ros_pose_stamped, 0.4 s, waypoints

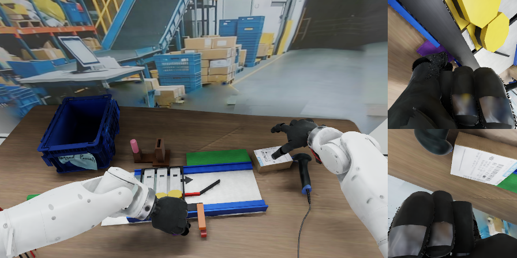R 545 -334 116, 7 34 -94, -98 20 0, 91, tips -61 -87 189, -53 -207 189, -19 -128 102, 4 -122 105, 16 -120 95. L 336 35 25, 6 0 -100, 5 -100 0, 1, tips -6 127 187, -13 145 190, -21 118 118, -1 113 120, 10 115 110. Camera 85 -14 684, 70 -1 -71, -2 -100 -1
right_pose: {position: {x: 0.5446, y: -0.3337, z: 0.1155}, orientation: {x: -0.621, y: 0.763, z: 0.113, w: 0.139}}
right_gripper: {position: 0.0907}
right_thumb: {thumb_x: -0.0614, thumb_y: -0.0865, thumb_z: 0.1894}
right_index: {index_x: -0.0534, index_y: -0.2071, index_z: 0.1894}
right_middle: {middle_x: -0.0189, middle_y: -0.1277, middle_z: 0.1022}
right_ring: {ring_x: 0.0040, ring_y: -0.1219, ring_z: 0.1050}
right_little: {little_x: 0.0162, little_y: -0.1202, little_z: 0.0948}
left_pose: {position: {x: 0.3357, y: 0.0347, z: 0.0254}, orientation: {x: -0.999, y: -0.027, z: -0.032, w: 0.000}}
left_gripper: {position: 0.0010}
left_thumb: {thumb_x: -0.0060, thumb_y: 0.1271, thumb_z: 0.1874}
left_index: {index_x: -0.0127, index_y: 0.1445, index_z: 0.1896}
left_middle: {middle_x: -0.0206, middle_y: 0.1182, middle_z: 0.1185}
left_ring: {ring_x: -0.0013, ring_y: 0.1135, ring_z: 0.1201}
left_little: {little_x: 0.0099, little_y: 0.1148, little_z: 0.1102}

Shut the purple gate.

right_pose: {position: {x: 0.5706, y: -0.3500, z: 0.0794}, orientation: {x: -0.747, y: 0.643, z: 0.138, w: 0.096}}
right_gripper: {position: 0.0922}
right_thumb: {thumb_x: -0.0607, thumb_y: -0.0870, thumb_z: 0.1896}
right_index: {index_x: -0.0527, index_y: -0.2067, index_z: 0.1897}
right_ring: {ring_x: 0.0040, ring_y: -0.1218, ring_z: 0.1050}
left_pose: {position: {x: 0.3200, y: 0.0360, z: 0.0273}, orientation: {x: -0.996, y: -0.015, z: -0.090, w: 0.002}}
left_gripper: {position: 0.0400}
left_thumb: {thumb_x: -0.0190, thumb_y: 0.1140, thumb_z: 0.1935}
left_index: {index_x: -0.0205, index_y: 0.1584, index_z: 0.1971}
left_middle: {middle_x: -0.0207, middle_y: 0.1183, middle_z: 0.1184}
left_ring: {ring_x: -0.0014, ring_y: 0.1135, ring_z: 0.1199}
